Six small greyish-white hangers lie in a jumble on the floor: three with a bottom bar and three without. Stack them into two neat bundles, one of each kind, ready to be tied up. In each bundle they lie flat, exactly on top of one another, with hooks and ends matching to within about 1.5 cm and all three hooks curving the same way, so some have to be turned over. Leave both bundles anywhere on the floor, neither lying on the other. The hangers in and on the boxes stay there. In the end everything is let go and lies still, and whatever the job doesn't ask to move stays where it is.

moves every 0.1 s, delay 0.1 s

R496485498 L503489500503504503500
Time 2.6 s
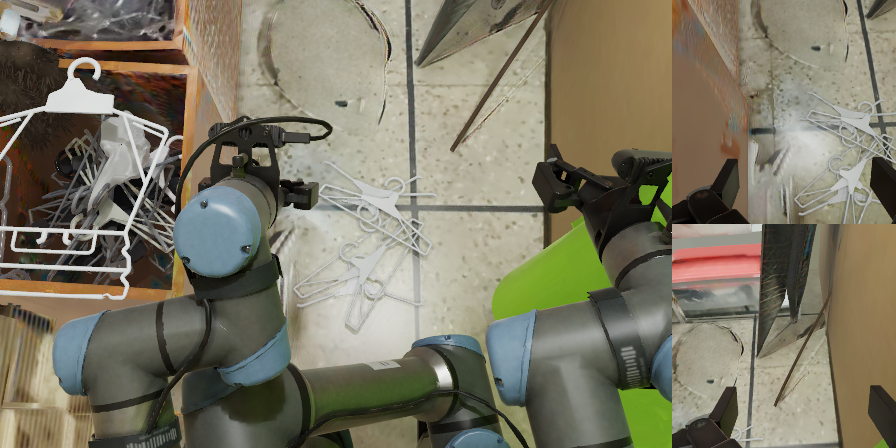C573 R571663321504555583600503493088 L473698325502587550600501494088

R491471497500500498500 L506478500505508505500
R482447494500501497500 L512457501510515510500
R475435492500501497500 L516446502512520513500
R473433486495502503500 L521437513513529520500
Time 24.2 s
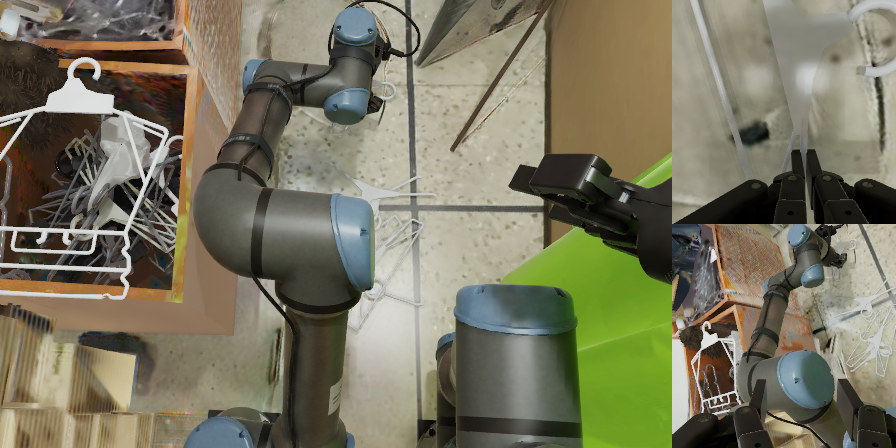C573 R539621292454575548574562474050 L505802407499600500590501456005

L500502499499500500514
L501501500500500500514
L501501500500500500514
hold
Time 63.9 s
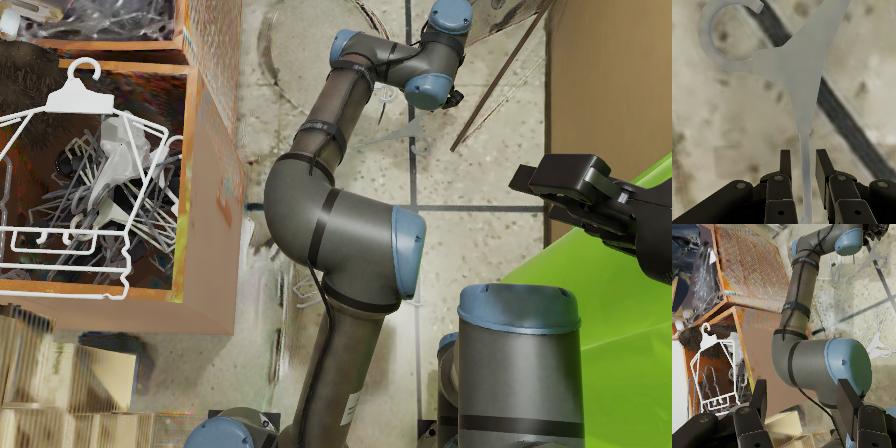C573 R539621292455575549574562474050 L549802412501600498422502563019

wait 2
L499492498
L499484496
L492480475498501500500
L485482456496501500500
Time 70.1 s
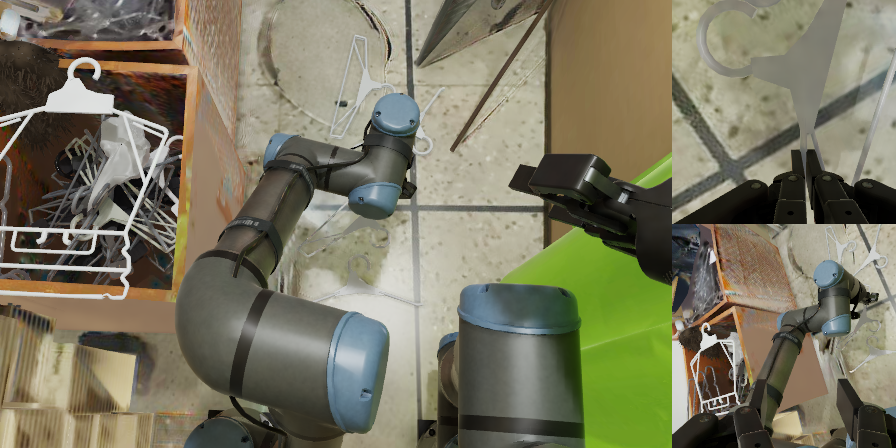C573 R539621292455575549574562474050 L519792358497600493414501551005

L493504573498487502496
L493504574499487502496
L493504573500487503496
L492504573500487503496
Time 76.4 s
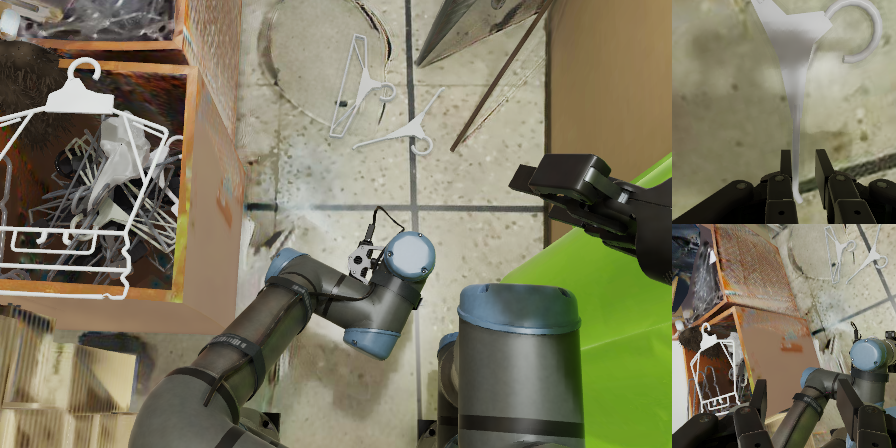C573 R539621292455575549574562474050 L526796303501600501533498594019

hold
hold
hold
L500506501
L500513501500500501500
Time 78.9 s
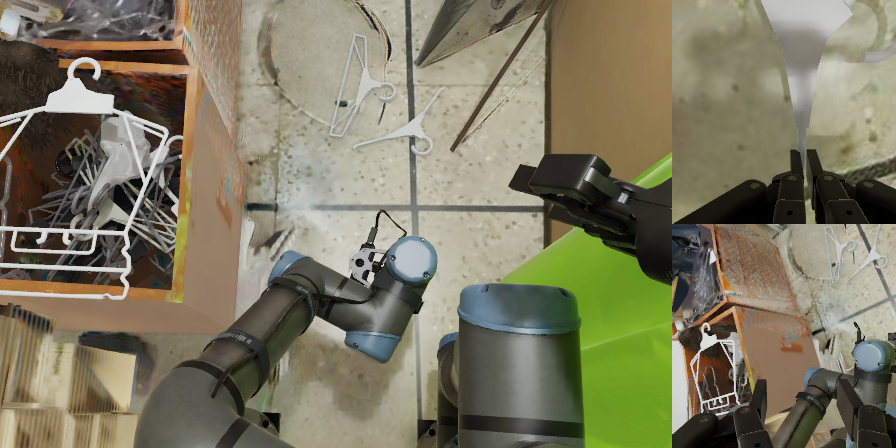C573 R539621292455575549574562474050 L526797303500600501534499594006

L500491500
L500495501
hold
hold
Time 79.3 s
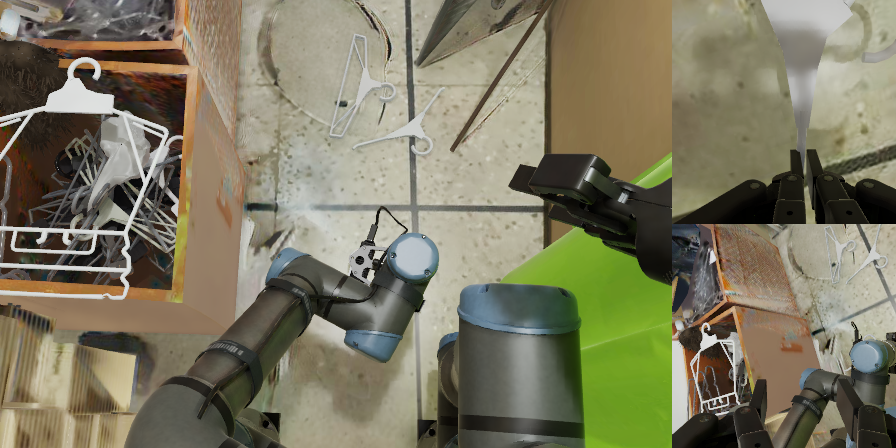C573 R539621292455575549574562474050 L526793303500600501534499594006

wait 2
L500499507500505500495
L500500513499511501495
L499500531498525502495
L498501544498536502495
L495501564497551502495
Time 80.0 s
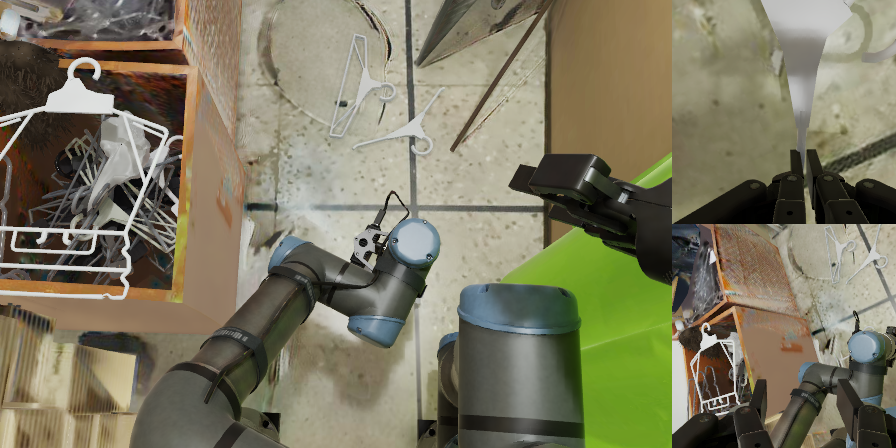C573 R539621292455575549574562474050 L526793310499600500552500585006

L494502572496559501495
L493501579496565500495
L493501579497566499495
L493501580498567498495
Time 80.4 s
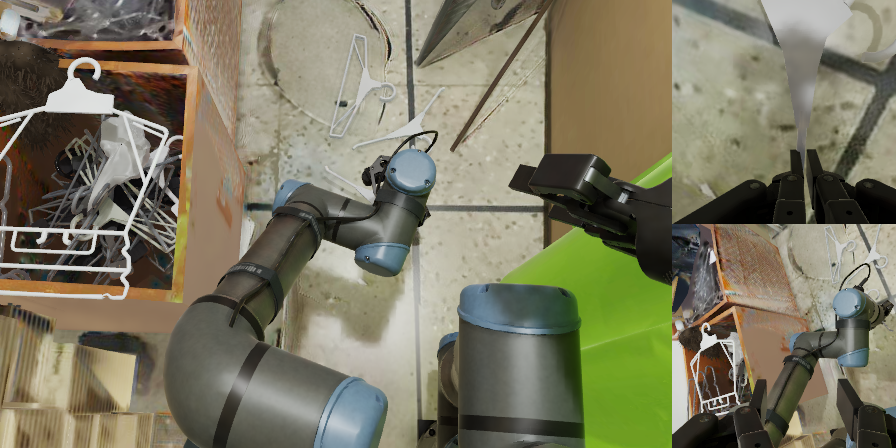C573 R539621292455575549574562474050 L524793337497600498596503526006

L492502578498566498495
L494501550498543499495
L494502549499543498495
L494502557499550498495
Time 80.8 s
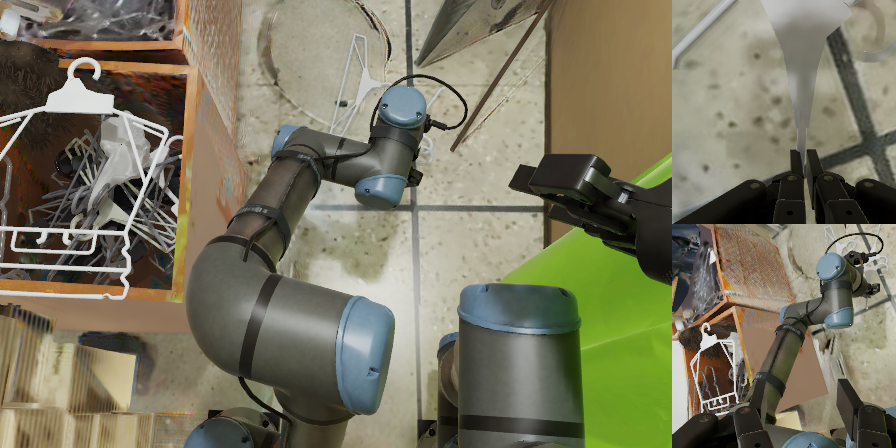C573 R539621292455575549574562474050 L522793362498600497590501456006

L492502568500559497495
L493502557500551498495
L495502537500534498495
L497502526500523499495
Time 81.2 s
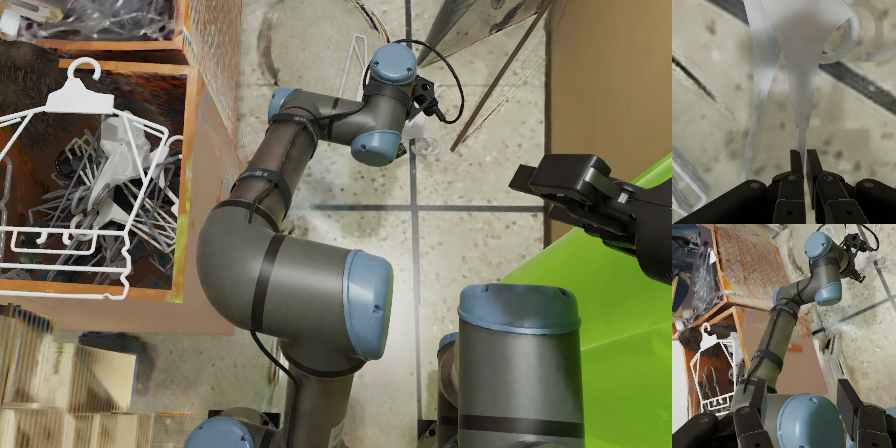C573 R539621292455575549574562474050 L520793383499600498544499410006

L499502510500509499495
L499501504500503500495
hold
hold
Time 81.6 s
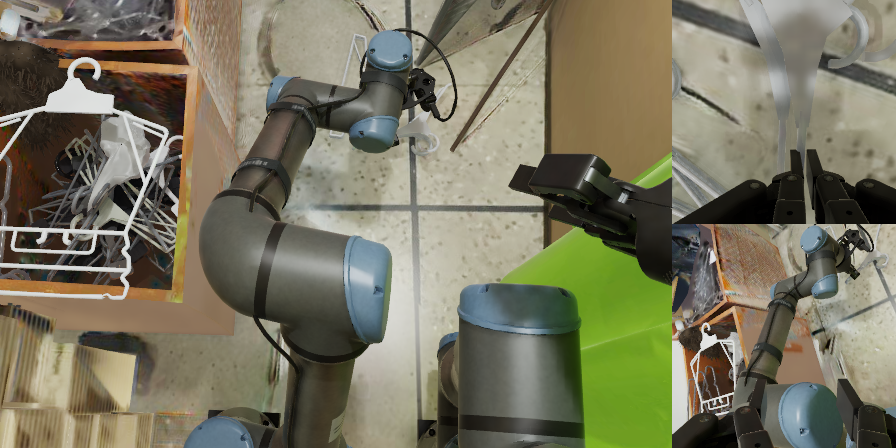C573 R539621292455575549574562474050 L519794388500600498532499405006

hold
hold
L498505503
L496509506
L494514509
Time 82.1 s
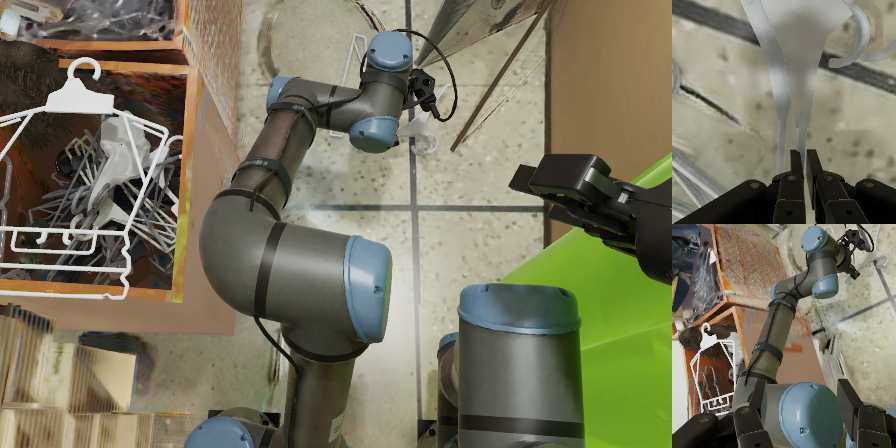C573 R539621292455575549574562474050 L519795388500600498532498405006

L494515509
L496513506
L498510503
L500505501
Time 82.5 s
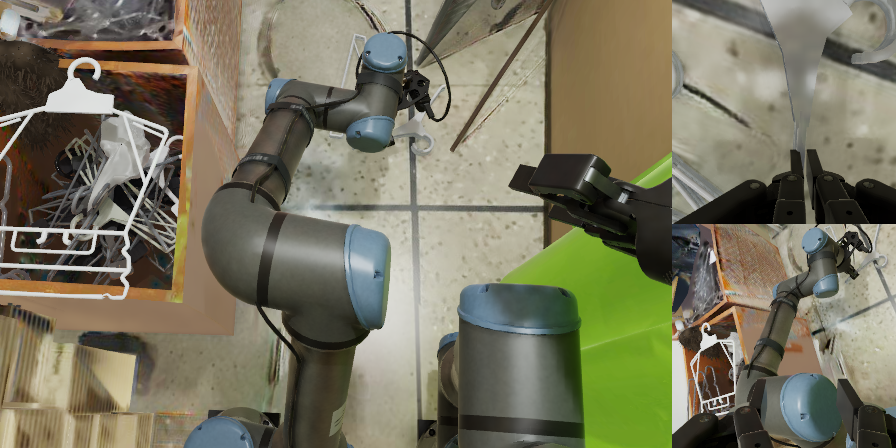C573 R539621292455575549574562474050 L517799391500600498532498405006

L499504500
L499502500500501500514
L499501500500501500513
L500501500500501500513
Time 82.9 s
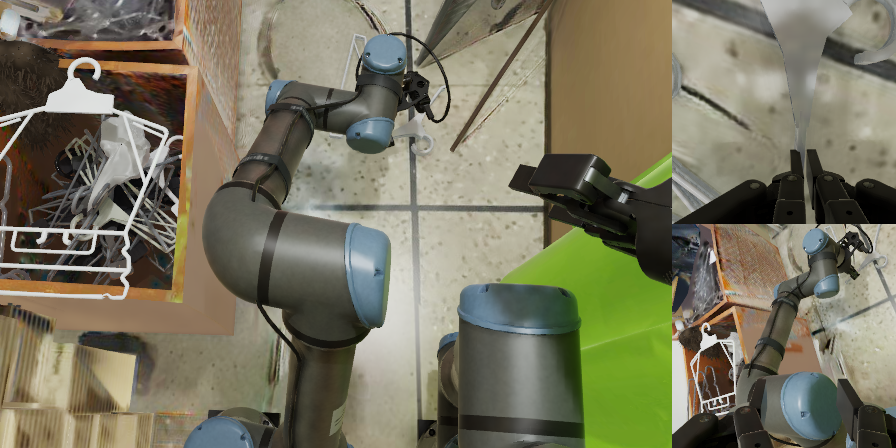C573 R539621292455575549574562474050 L517800391500600498532499405011

hold
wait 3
L500491500
L500482500
L500459501
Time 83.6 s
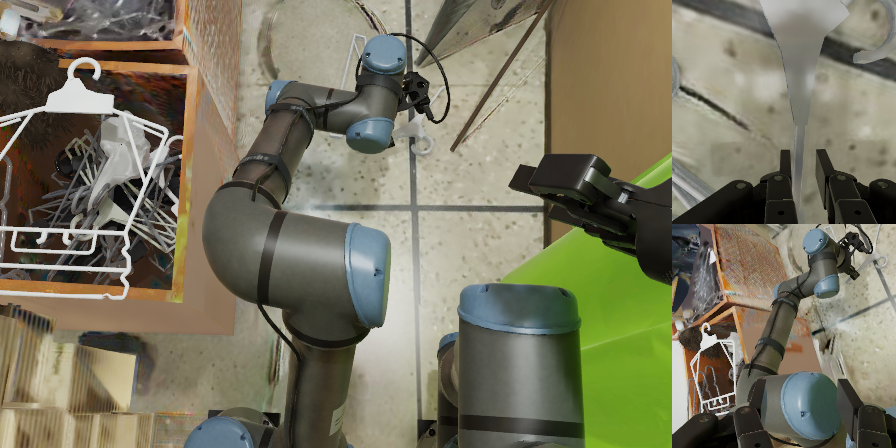C573 R539621292455575549574562474050 L517800390500600498531498405019

L500443502
L500432502500500500531
L500433501500500500531
L500447501500500500530
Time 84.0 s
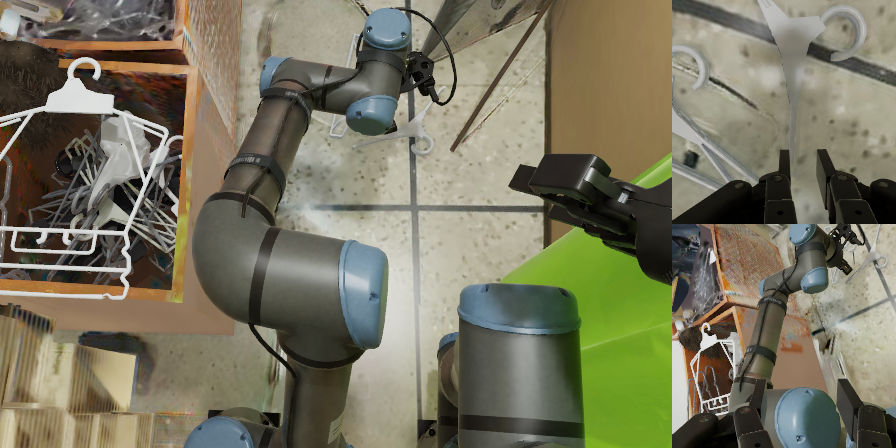C573 R539621292455575549574562474050 L517781391499600497531498405026

L500462501501500500518
L500482500501500500505
L500490500
L500497500
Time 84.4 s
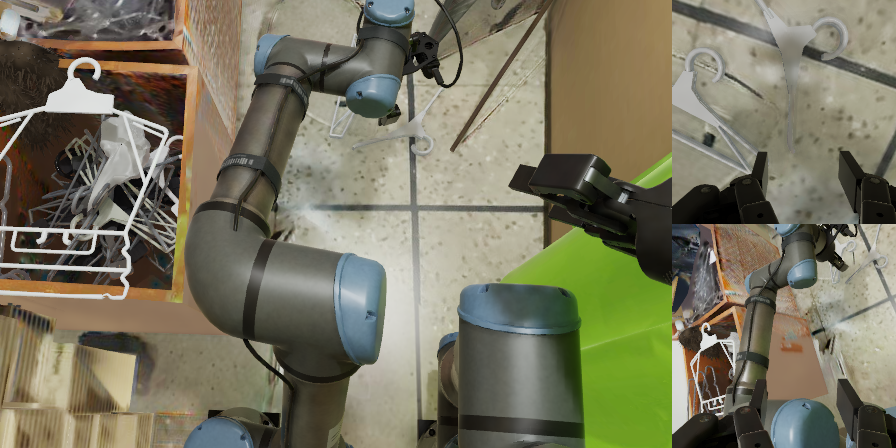C573 R539621292455575549574562474050 L517769391499600498531498405051

L500498501
L500498500
L500498500
L500498500
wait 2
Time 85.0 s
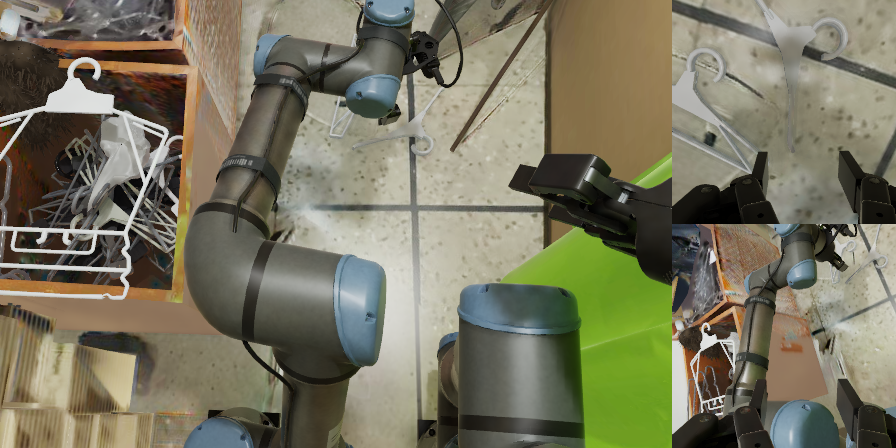C573 R539621292455575549574562474050 L517768391499600498531498405050

hold
hold
hold
hold
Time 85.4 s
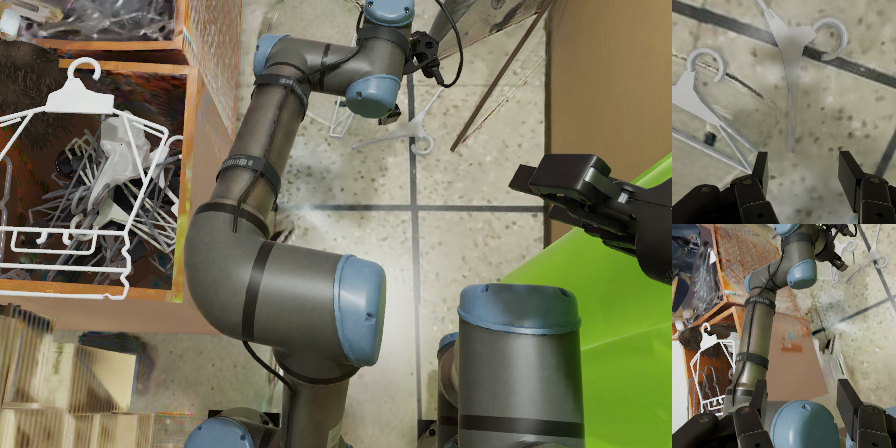C573 R539621292455575549574562474050 L517768391499600498531498405050

hold
hold
hold
hold
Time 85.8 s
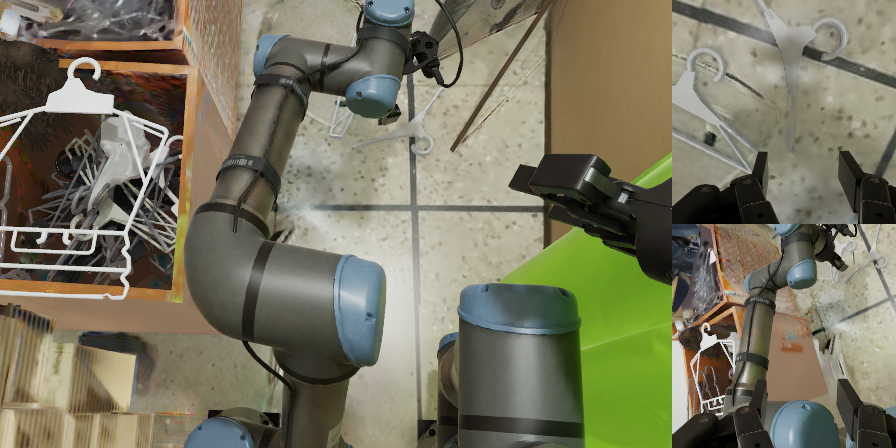C573 R539621292455575549574562474050 L517768391499600498531498405050

hold
hold
hold
hold
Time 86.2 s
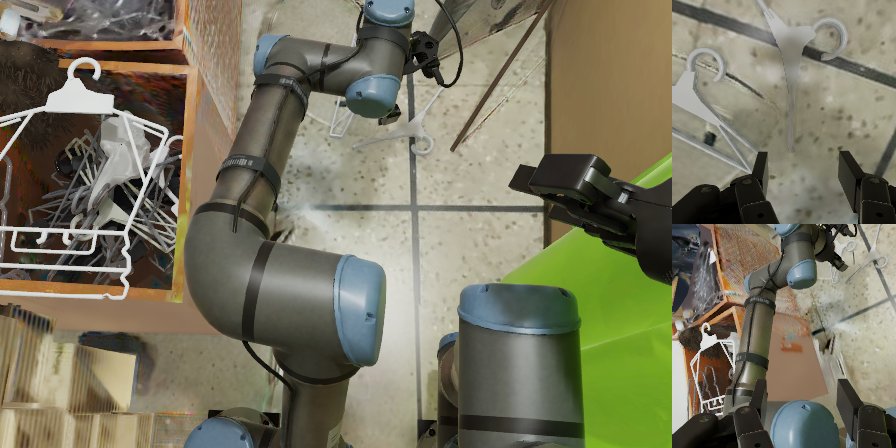C573 R539621292455575549574562474050 L517768391499600498531498405050

done
